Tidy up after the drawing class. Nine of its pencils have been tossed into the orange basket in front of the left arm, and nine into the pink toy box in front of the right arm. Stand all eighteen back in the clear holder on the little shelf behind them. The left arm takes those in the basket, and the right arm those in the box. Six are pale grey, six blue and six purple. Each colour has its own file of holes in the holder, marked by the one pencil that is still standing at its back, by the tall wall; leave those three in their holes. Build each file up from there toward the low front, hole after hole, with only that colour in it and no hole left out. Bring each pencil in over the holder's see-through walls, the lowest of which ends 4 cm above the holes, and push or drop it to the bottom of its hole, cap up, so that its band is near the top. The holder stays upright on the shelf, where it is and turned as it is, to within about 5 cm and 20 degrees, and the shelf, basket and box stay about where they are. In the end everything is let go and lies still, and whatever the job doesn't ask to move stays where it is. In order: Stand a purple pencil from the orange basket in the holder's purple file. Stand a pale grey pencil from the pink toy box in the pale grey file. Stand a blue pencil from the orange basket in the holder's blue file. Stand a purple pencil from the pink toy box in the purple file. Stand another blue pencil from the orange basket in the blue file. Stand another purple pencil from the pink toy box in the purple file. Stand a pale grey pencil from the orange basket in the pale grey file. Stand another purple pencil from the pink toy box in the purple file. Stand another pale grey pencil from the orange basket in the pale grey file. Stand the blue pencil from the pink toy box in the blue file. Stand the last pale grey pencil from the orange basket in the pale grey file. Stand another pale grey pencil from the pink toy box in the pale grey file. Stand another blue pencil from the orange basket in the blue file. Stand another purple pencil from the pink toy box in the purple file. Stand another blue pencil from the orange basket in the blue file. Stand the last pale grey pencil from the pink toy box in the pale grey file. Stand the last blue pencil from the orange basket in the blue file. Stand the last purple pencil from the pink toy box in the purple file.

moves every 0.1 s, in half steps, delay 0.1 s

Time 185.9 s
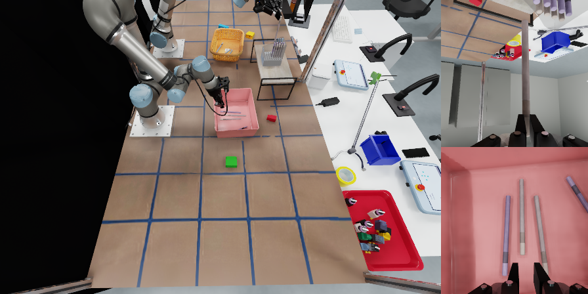C560 R506722448534594498495500400018 L583636527546534418587500549007

R500504498 L502502496
L500502498
hold
hold
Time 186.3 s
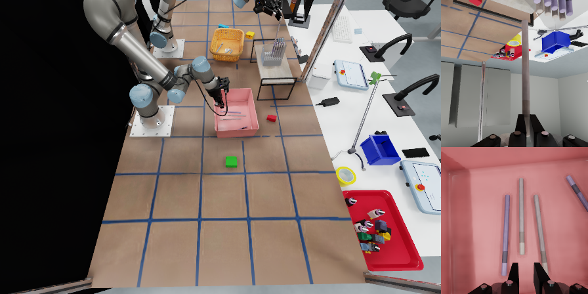C560 R506723448534594498495500400018 L583636526546534418587500549007

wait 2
R500502500 L500504500
R502504500 L500508500
R506514500 L500526500
R510524502 L500542500
R516542502 L502572502
R522558502 L504596504
R524570502 L508614506
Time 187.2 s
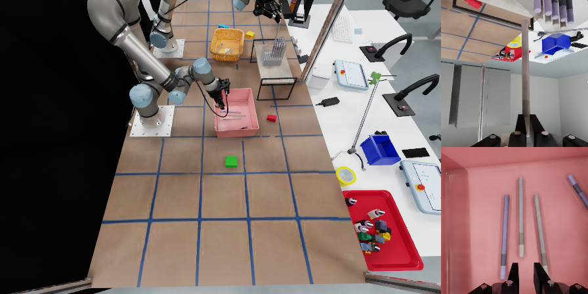C560 R507725448534594498495500400018 L583641526546534418587500549007

R528578502 L510624508
R524572502 L510616508
R522564502 L508604508
R518546502 L504576506
